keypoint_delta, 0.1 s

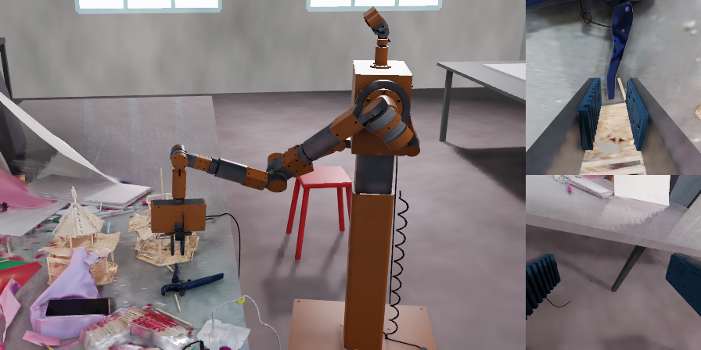R 51 840 2375, -92 38 8, -3 -28 96, 88. L -259 835 1624, -8 100 3, -97 -7 -25, 20. Base. Camera 920, 0 34 94, 100 0 0

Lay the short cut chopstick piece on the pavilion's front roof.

R500500500 L485508492515502519501495531 B500500500
